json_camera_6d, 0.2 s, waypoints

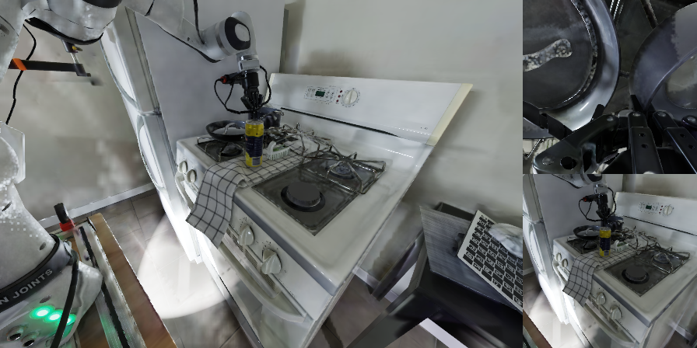R -27 -262 745, 14 91 40, 59 -40 70, 5. Camera 282, 4 -85 -53
{"arm": {"position": [-0.027, -0.262, 0.745], "rotation": [-0.797, -0.133, 0.589, 0.586, -0.404, 0.702], "gripper": 0.005}}

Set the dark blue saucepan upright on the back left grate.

{"arm": {"position": [-0.027, -0.255, 0.751], "rotation": [-0.795, -0.137, 0.590, 0.588, -0.413, 0.696], "gripper": 0.003}}
